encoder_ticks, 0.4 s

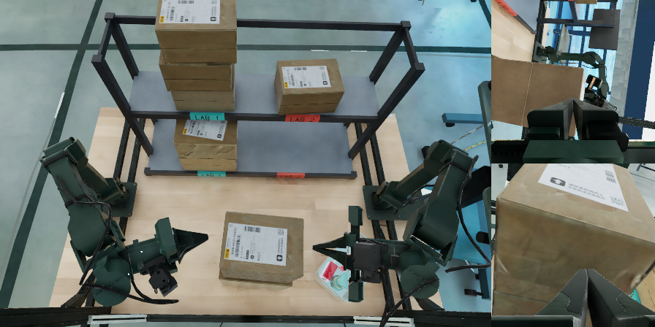R joints 57 87 92 -43 57 15, -221 -129 374, 14 93 -34, 95 -3 31, 0. L joints -54 90 90 -35 -71 52, -204 120 387, 33 -93 -18, 13 -15 98, 0. Camera -331 45 1028, 43 -2 -90, 0 -100 3
2692,3042,3090,1559,2701,2219,0,1436,3067,3068,1649,1236,2639,0

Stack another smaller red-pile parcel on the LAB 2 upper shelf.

2675,3064,3094,1591,2693,2214,0,1453,3090,3039,1724,1252,2669,0
